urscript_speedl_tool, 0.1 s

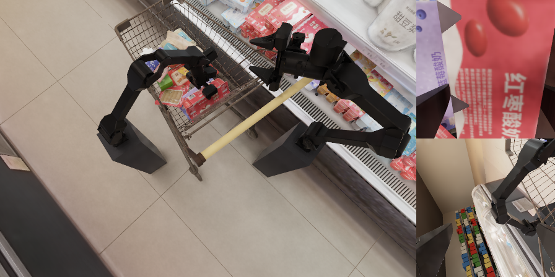R 132 572 382, -89 25 38, 13 94 -32, 85. L -12 1026 479, 21 94 -28, 56 -35 -75, 78. Camera 1149, 1 97 24, 100 -1 0

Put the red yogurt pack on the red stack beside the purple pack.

speedl(in_tool([0.000, 0.000, 0.000, 0.00, 0.00, 0.00]), a=5) # right
rq_move(0) # right
speedl(in_tool([0.003, 0.003, 0.062, 0.00, 0.00, 0.00]), a=5) # left
rq_move(17) # left
